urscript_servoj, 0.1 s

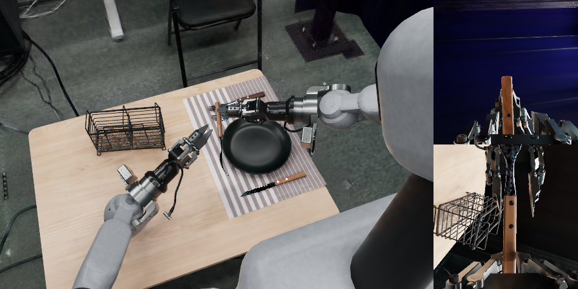R joints 18 38 -87 95 -35 3 27, 538 -6 220, 46 87 -19, -16 29 94, 15. L joints 38 -49 22 -74 -115 34 52, 500 43 211, 37 -88 31, -17 26 95, 40. Camera -46 204 1036, 51 -17 -84, -33 -94 -1
servoj([0.3074, 0.6555, -1.5174, 1.6546, -0.6150, 0.0571, 0.4791]) # right
rq_move(211) # right
servoj([0.6670, -0.8619, 0.3864, -1.2890, -2.0011, 0.6015, 0.9100]) # left
rq_move(140) # left

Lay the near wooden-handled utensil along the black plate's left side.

servoj([0.3954, 0.6693, -1.5392, 1.6633, -0.5987, 0.1391, 0.2785]) # right
rq_move(255) # right
servoj([0.6659, -0.8122, 0.4277, -1.2748, -2.0076, 0.5939, 0.9760]) # left
rq_move(132) # left
